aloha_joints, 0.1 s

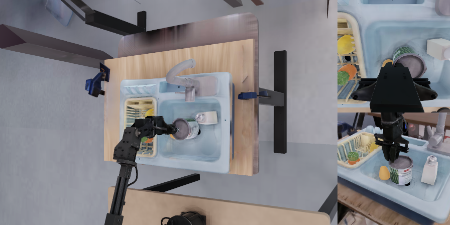R joints -1 3 14 -1 69 1, 311 -6 93, 2 -1 -100, -4 -100 1, 6. Camera 326 -515 820, 4 58 -82, -3 -82 -58
[-0.016, 0.059, 0.247, -0.011, 1.209, 0.011, 0.12]

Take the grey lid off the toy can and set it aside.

[-0.077, -0.002, 0.263, -0.006, 1.265, -0.046, 0.00]
